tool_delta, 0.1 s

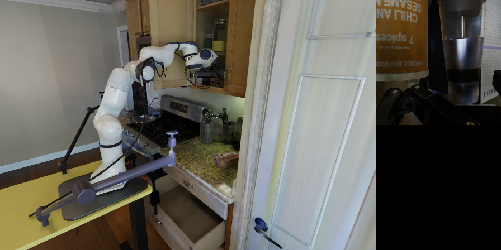R 145 90 1553, 11 31 94, -99 0 12, 82. Camera 725, 0 34 94, 100 0 0

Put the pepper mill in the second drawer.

R501502499500501500459
